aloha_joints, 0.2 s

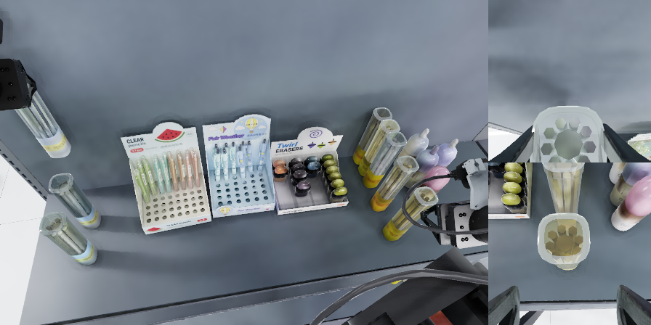R joints -70 75 63 -64 -35 -65, 177 -437 182, 61 1 -79, -1 -100 -3, 67. L joints 5 93 110 -58 4 5, 432 258 364, 76 0 -65, -2 -100 -2, 42. Camera -25 -35 708, 58 -10 -81, -17 -99 0
[0.092, 1.621, 1.927, -1.012, 0.070, 0.088, 0.42, -1.219, 1.308, 1.099, -1.121, -0.612, -1.126, 0.68]

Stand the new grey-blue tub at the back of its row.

[0.092, 1.621, 1.927, -1.013, 0.070, 0.088, 0.00, -1.146, 1.322, 1.067, -0.989, -0.592, -1.035, 0.68]
